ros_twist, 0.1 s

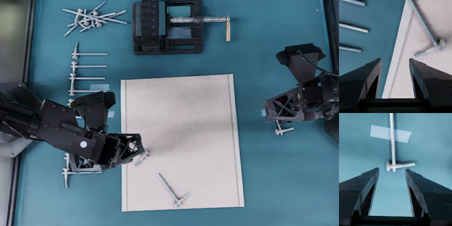R -7 -255 87, 0 0 -100, 14 -99 0, 29. L -103 156 77, 1 3 -100, 26 -97 -2, 29. Camera -159 4 784, 22 3 -97, 0 -100 -3

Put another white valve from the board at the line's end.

right_twist: {linear: {x: 0.000, y: 0.000, z: 0.000}, angular: {x: 0.00, y: 0.00, z: 0.00}}
right_gripper: {position: 0.030}
left_twist: {linear: {x: 0.032, y: -0.083, z: -0.010}, angular: {x: 0.04, y: -0.02, z: 1.34}}
left_gripper: {position: 0.030}
